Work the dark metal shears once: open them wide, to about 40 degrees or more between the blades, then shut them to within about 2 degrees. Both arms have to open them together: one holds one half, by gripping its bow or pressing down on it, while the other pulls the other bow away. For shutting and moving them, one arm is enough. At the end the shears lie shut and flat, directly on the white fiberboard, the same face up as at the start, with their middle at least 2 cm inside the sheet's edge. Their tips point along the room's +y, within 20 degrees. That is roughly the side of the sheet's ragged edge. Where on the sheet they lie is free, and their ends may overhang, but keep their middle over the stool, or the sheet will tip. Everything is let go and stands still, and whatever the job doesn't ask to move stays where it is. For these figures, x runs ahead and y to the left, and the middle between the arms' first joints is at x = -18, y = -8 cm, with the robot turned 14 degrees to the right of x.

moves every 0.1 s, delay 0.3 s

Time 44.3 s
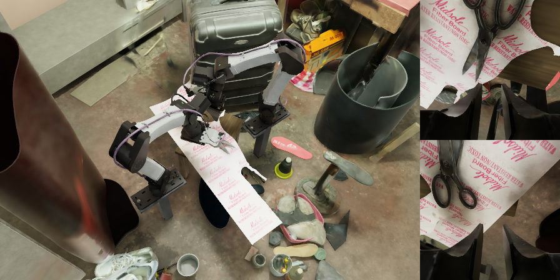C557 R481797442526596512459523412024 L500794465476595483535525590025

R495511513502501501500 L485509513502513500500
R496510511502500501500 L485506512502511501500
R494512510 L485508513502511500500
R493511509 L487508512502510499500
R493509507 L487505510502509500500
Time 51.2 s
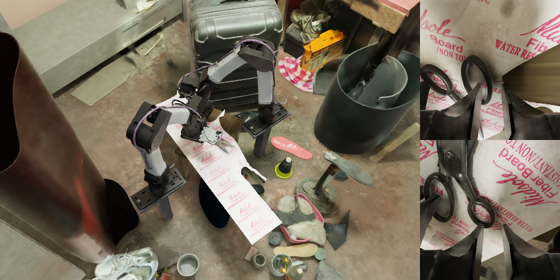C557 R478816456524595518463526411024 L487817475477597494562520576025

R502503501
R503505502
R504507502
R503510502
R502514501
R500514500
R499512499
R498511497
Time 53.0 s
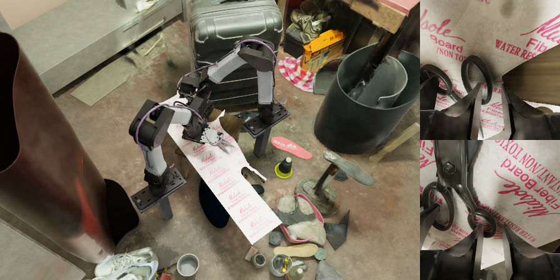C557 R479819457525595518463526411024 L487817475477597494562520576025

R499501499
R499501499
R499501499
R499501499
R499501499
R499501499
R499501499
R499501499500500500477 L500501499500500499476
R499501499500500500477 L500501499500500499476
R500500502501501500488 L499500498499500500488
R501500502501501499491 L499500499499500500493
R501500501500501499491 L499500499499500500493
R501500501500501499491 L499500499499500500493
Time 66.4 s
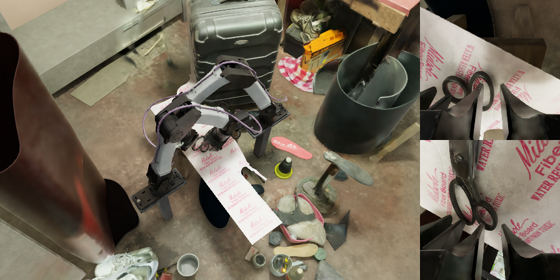C557 R495814442476591534573540444024 L477813441504596474415517550025

R500486491500497498500 L523477532512501492500
R500491493500498498500 L522479531512501493500
R503491495500498497500 L519479530512502494500
R505492496501498496500 L518480530511502494500
R505492497501499496500 L517482528511501495500
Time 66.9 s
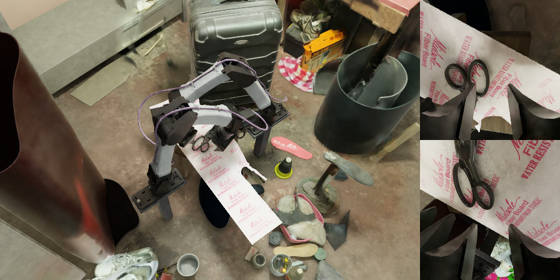C557 R497806438476591534573540444040 L474807442504596474415517550040

R505493498501499496500 L515487525511501495500
R504496499 L515493520510500494500
R502499499 L514498515508500493500
L512501511506500494500
L509502507504500496500
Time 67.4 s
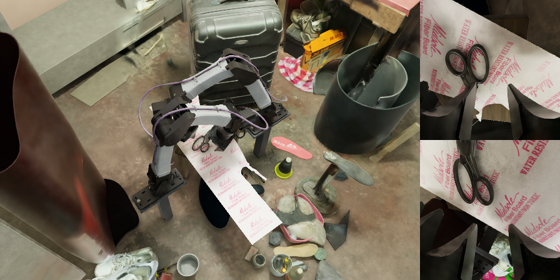C557 R498803437478591535575539446040 L476801446504597478416515552040

L506502503502500497500
L503503501
L502503499
L501503499
L500503499
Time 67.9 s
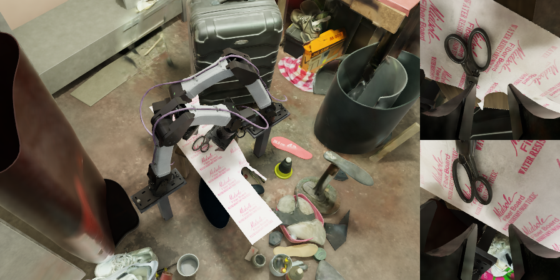C557 R498803437478591534575538446040 L479801449508598483416516552040

L500503499
L500503499
L500503499
L500503499
L501503499
L500502499
L500502499
L500502499
L500502499
L500502499
L500502499
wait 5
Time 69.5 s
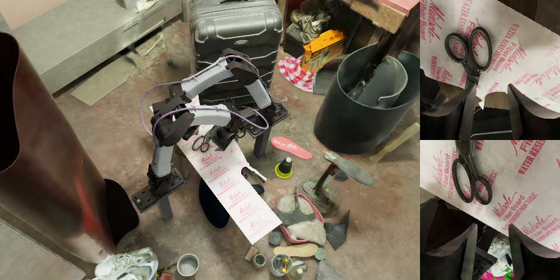C557 R498803437478591534575538446040 L479801449509598483417517552040

hold
hold
hold
hold
hold
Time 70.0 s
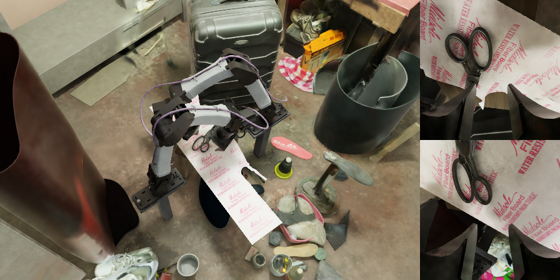C557 R498803437478591534575538446040 L479801449509598483417517552040

done
